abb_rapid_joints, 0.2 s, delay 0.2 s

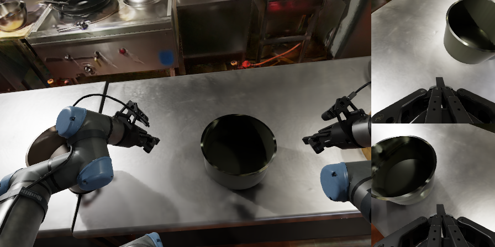R joints -83 -74 -140 -26 111 -31, 418 -293 183, 41 41 -81, 68 -73 -2, 1. L joints -65 -67 -139 -53 56 68, 415 192 184, 38 -44 -82, -74 -68 2, 0. Camera -18 -7 827, 61 12 -78, 7 -99 -10
T_ROB_R: MoveAbsJ [-83.3,-73.9,-140.1,-26.3,111.2,-31.1], vmax, fine, tool0;
T_ROB_R: g_MoveTo 0.5;
T_ROB_L: MoveAbsJ [-65.0,-67.2,-138.6,-53.2,56.4,68.0], vmax, fine, tool0;
T_ROB_L: g_MoveTo 0.5;

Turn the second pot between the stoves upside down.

T_ROB_R: MoveAbsJ [-84.0,-78.5,-140.9,-22.2,113.8,-35.4], vmax, fine, tool0;
T_ROB_R: g_MoveTo 0.3;
T_ROB_L: MoveAbsJ [-66.7,-71.7,-139.6,-49.7,54.8,71.6], vmax, fine, tool0;
T_ROB_L: g_MoveTo 0.0;
